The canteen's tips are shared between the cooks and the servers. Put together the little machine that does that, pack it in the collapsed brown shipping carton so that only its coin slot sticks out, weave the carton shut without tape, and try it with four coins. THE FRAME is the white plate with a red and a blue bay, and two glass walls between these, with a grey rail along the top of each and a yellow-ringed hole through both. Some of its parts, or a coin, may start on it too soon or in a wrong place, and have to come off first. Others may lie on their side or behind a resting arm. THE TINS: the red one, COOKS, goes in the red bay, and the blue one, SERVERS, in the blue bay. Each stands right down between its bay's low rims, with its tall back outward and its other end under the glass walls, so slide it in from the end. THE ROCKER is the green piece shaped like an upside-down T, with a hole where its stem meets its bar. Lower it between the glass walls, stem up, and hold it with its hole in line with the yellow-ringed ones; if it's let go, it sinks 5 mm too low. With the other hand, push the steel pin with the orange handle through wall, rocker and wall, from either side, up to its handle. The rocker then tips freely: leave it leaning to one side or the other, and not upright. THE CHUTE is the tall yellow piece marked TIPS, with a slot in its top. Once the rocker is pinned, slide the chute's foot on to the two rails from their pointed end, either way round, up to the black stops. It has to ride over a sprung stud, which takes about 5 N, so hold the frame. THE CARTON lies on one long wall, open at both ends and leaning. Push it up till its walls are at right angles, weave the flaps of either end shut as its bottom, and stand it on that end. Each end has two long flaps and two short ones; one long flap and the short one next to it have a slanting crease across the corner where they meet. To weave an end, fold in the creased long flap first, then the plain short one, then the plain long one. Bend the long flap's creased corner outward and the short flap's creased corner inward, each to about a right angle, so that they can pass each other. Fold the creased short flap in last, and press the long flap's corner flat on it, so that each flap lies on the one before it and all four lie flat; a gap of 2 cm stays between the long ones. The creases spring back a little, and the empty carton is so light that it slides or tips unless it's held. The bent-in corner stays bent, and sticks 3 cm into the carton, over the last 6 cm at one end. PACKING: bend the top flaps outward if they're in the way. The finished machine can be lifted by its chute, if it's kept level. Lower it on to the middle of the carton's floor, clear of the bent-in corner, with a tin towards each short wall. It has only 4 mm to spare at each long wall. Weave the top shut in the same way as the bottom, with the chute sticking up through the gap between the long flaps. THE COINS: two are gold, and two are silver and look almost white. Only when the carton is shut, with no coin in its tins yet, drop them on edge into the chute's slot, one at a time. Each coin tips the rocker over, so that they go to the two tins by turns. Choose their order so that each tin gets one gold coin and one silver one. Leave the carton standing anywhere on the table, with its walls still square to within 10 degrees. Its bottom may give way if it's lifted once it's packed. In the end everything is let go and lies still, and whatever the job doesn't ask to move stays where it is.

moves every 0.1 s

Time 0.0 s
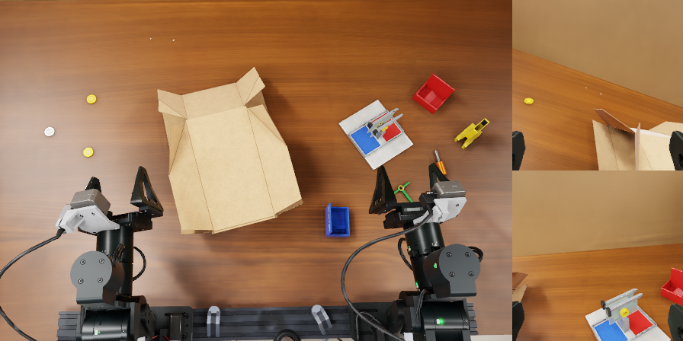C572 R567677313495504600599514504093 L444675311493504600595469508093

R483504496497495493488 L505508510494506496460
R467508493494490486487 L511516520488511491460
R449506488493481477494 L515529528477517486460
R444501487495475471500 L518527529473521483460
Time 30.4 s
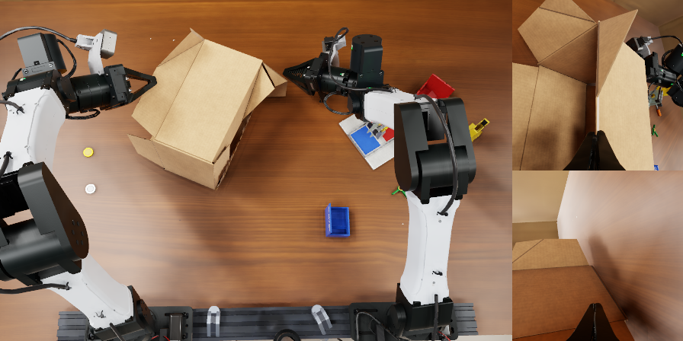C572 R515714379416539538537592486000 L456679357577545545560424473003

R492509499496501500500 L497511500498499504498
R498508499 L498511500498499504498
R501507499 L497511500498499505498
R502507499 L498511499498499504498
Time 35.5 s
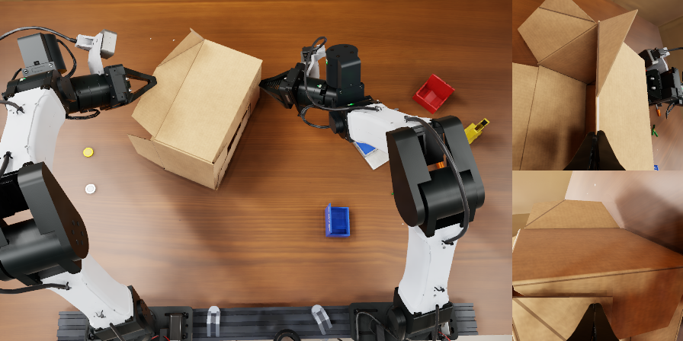C572 R502703365417542538537591482000 L456679357577545545559424474003

L497511500498499505498
L497510500498499505498
L497511500498499505498
R520495490502498500500 L497511500498499505498
R539491481503497500500 L497510500498499505498
R562490474496506492540 L497510500498499505498
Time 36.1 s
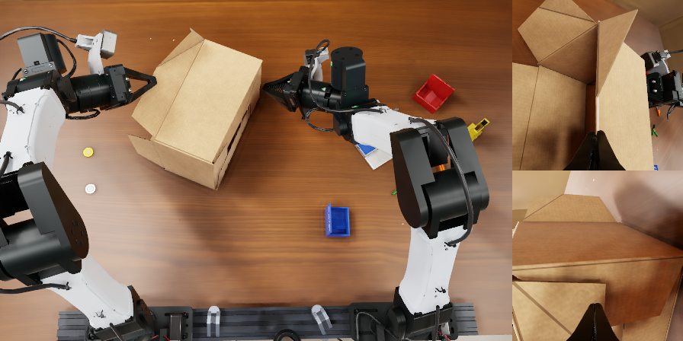C572 R507704362417543536539590480009 L456679357577545545559424474003

R582487475489517484540 L498510500498499505499
R582478482486524477540 L499483500499499502498
R578475488485527471526 L500455499500498499498
R574483490481527467516 L500439501501498502498
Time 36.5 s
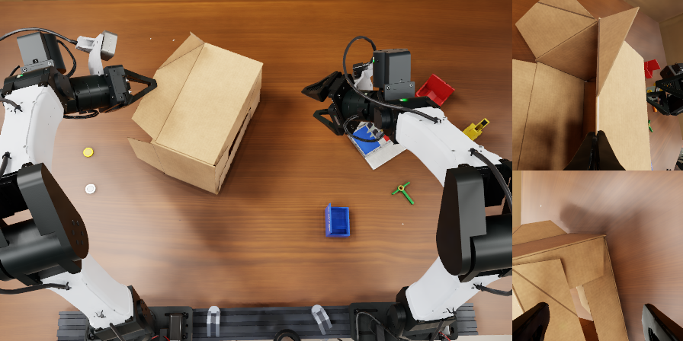C572 R529699351438571534550569448062 L456678354577548541559422480003

R574485496479527464500 L500426505506498505498
R578486496477524461500 L504417506513497512499
R581488494475521460500 L507410505519496518499
R583493493475515462500 L509416499521495522499
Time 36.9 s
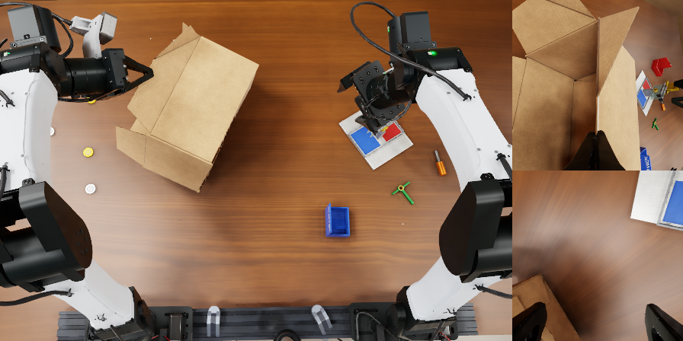C572 R546692347470594519556533424064 L457669355570558541569429482003

R583501489474509464500 L508425495522494523499
R564512493482506474500 L508440488521493524499
R545519499491504482500 L508449484520492524499
R527517496494503489500 L509457476518491524499
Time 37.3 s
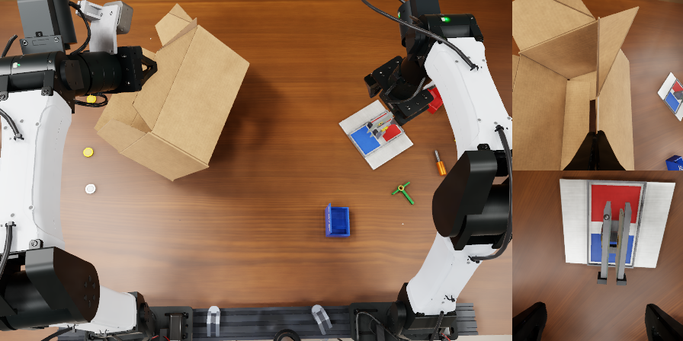C572 R564694345499600499555500416064 L462659350549570553587458474003

R519510494495502493500 L508461473518490523499
R515506495497502495500 L507463471518490523499
R514505495497502496500 L506463471518489523499
R513505494497502497500 L506465471518489523499
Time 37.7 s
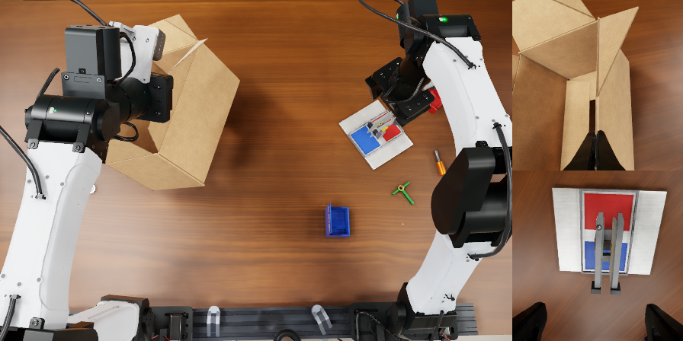C572 R565695345502600498555497416064 L468658339527575560596487473003

R512505494497502498500 L505468471518488523499
R510504494497502498500 L504475471518487523499
R507504494497501499500 L502479472518485522499
R503504496 L499485473518484522499
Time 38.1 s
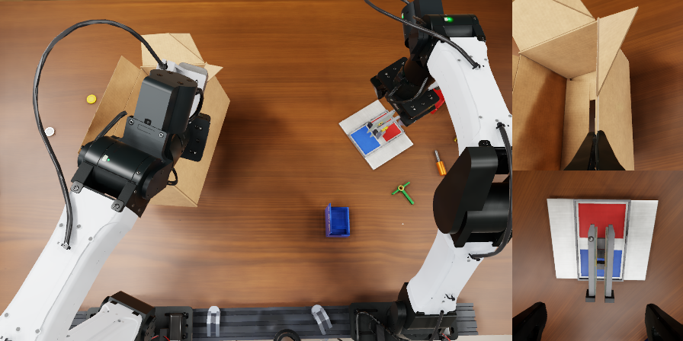C572 R568695345504600498553496415064 L475662328503575566595518474003

R501504496 L497489474518484521499
R500503496 L499494480516487521499
R500502496 L503496488514490521499
R500502497 L500488498513491512499
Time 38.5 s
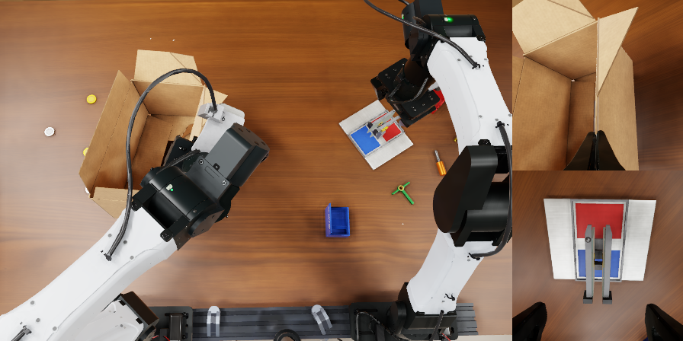C572 R568695345504600497553495415064 L478669320482569570586545478003

R500502498 L496483503512492503499
R500501499 L494475505512492496499
R500501499 L496476504510494493499
L499478503509496493499
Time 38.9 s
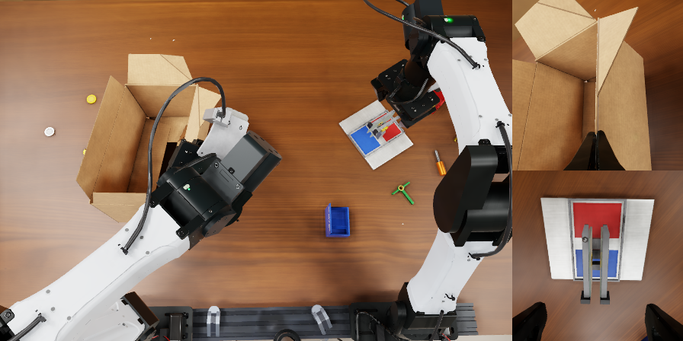C572 R568696344504600496553495415064 L476670320473565571583554483003

L500479503508497492499
L500480503507498493499
L501482502506498493499
L502486502504499495499
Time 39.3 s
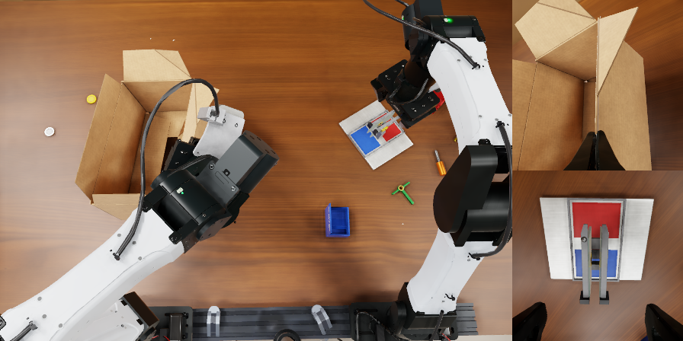C572 R568696344504600496553495415064 L476667321474562574585551488003

L502491502503499497499
L502495502
L501498501
hold
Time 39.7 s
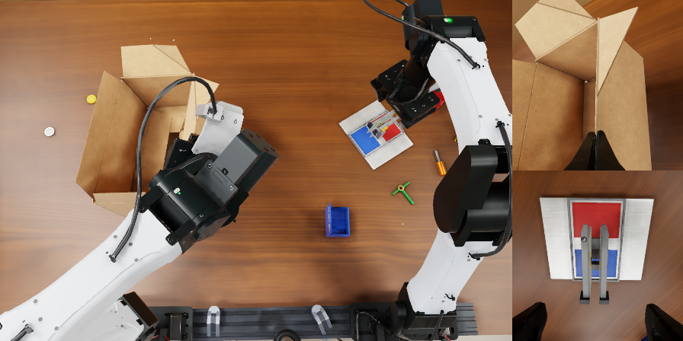C572 R568696344504600496553495415064 L476665321474561575586549490003

hold
hold
L502512501502500506499
L504524502504499511499
L503542499501499516499
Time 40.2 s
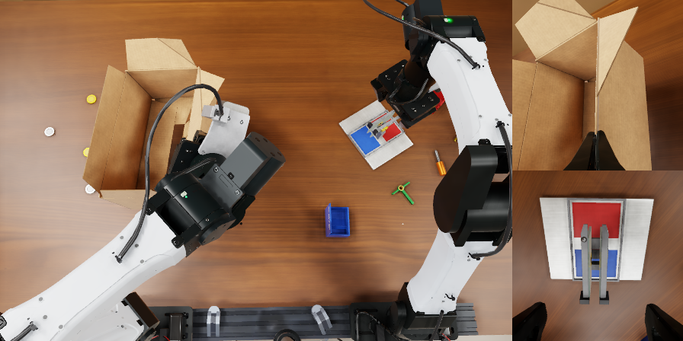C572 R568696344504600496553495415064 L479666322474556578586551492003

L500556497497498519499
L497551496496498514499
L494541497497498509499
L492533496498499507499
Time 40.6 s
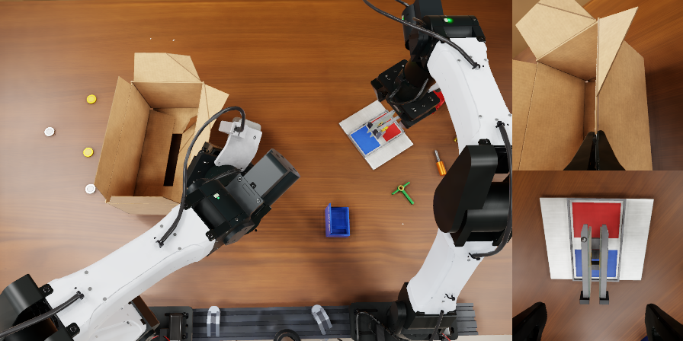C572 R568696344504600496553495415064 L480679323468554578580559492003

L492531494497499507499
L492526494496500508499
L493520495496500506499
L494515495496500505499
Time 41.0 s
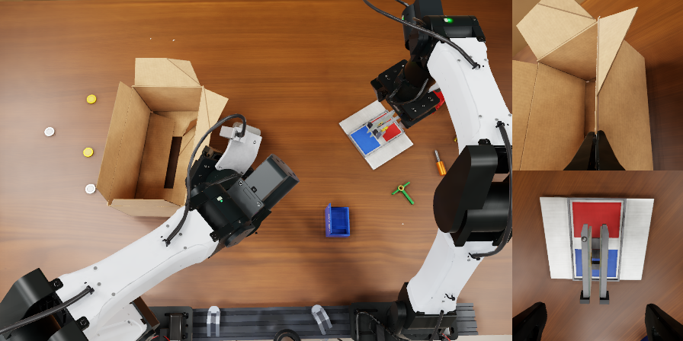C572 R568696344503600496553495415064 L480682322467554578580560493003

L493515495496500506499
L493515495496500506499
L493515495496500506499
L495512496497500505499
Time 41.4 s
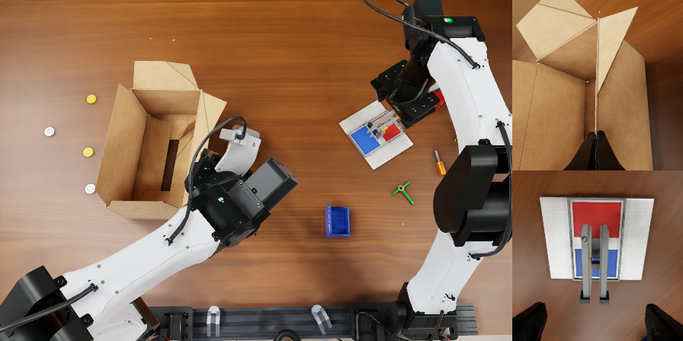C572 R568696344503600496553495415064 L479684322466554577578562492003

L496507497498500503499
L498505498
L499504498
L499504499
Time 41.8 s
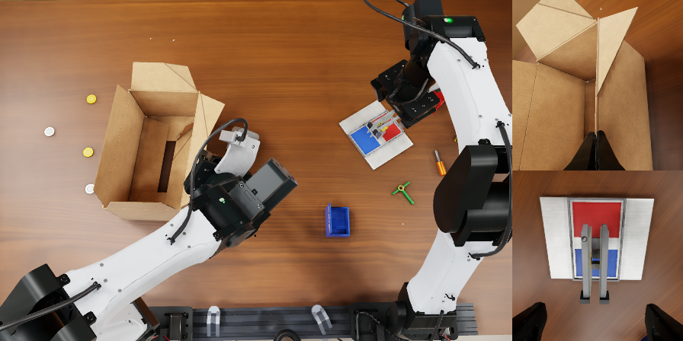C572 R568696344503600496553495415064 L478685321464553576577564492003

L500503499
L500502499
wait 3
R500516502
R500532503500501499500
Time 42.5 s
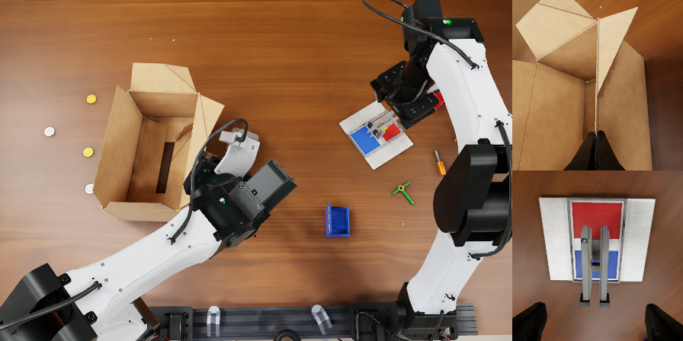C572 R568698345503600496553495415064 L478686321464554576576564491003

R500535501
R501530499
R501520500
R501516501
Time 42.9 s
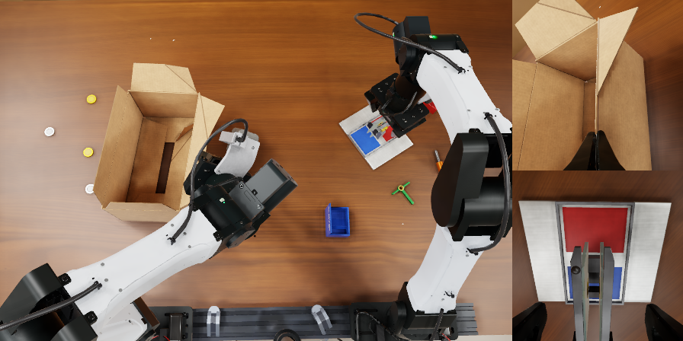C572 R568708344503600495553494415064 L478686321464554576576564491003

R501510501
R501506501
R501502502
R501501502
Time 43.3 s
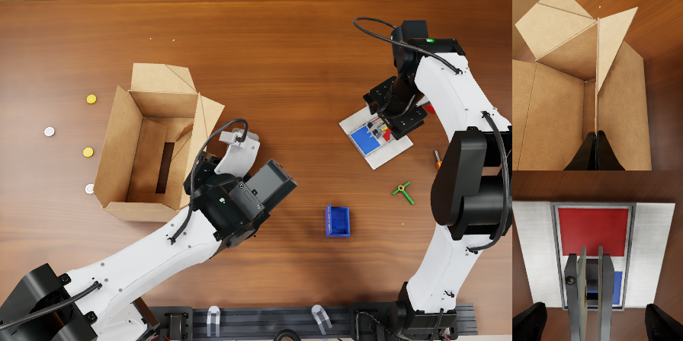C572 R568710344503600494553493416064 L478686321464554576576564491003

hold
hold
hold
hold
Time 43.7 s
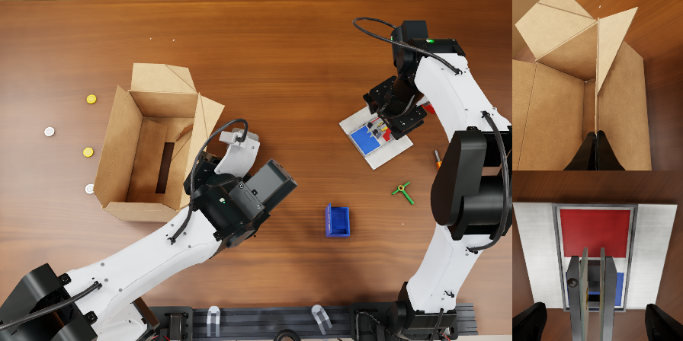C572 R568710344503600495553494415064 L478686321464554576576564491003

hold
hold
R501499500500500499460
R500499500500499499460
